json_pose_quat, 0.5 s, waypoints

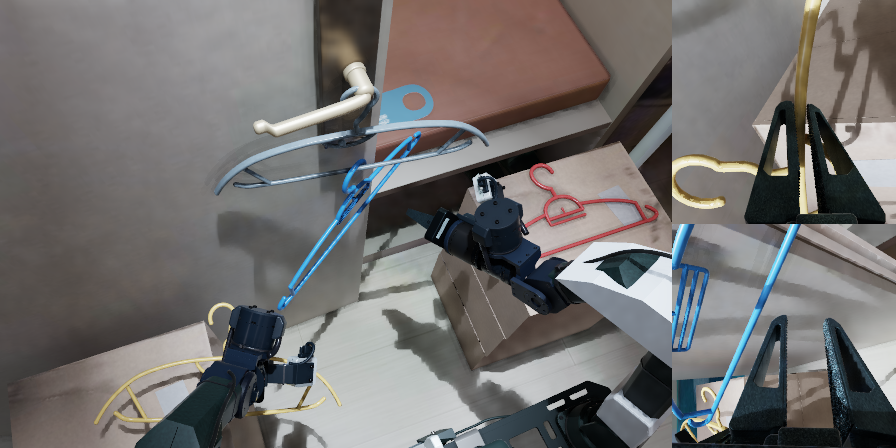R 401 -190 276, 82 34 -46, -19 -60 -78, 21. L 313 144 167, 37 -5 -93, -85 40 -36, 6. Camera 78 87 1119, 39 -16 -91, -38 -93 0
{"right": {"position": [0.401, -0.190, 0.276], "rotation": [0.348, -0.807, 0.281, -0.385], "gripper": 0.021}, "left": {"position": [0.313, 0.144, 0.167], "rotation": [0.145, -0.536, 0.823, -0.123], "gripper": 0.006}}

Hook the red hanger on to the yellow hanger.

{"right": {"position": [0.421, -0.346, 0.221], "rotation": [0.174, -0.925, 0.181, -0.285]}, "left": {"position": [0.328, -0.059, 0.132], "rotation": [0.295, -0.435, 0.789, -0.319], "gripper": 0.000}}
